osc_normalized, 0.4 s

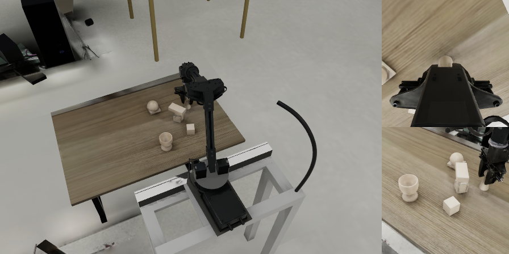R 339 -79 57, 1 0 -100, -62 -79 -1, 19. Camera -469 300 969, 57 -28 -77, -44 -90 0

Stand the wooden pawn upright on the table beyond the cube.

[0.023, -0.003, -0.047, -0.002, -0.014, -0.104, 1.00]
